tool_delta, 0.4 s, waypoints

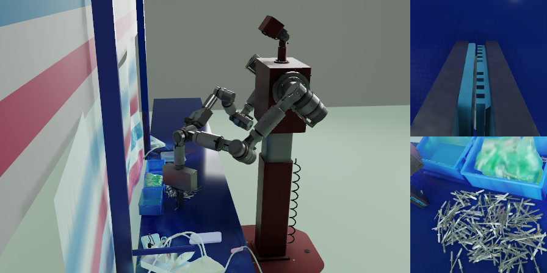R -96 659 1780, -52 58 -62, -47 41 78, 74. L -105 853 1516, 0 100 0, 83 0 -56, 1. Camera 866, 0 34 94, 100 0 0

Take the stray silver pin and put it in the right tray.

R519484490482486476500 L500500500500500500499
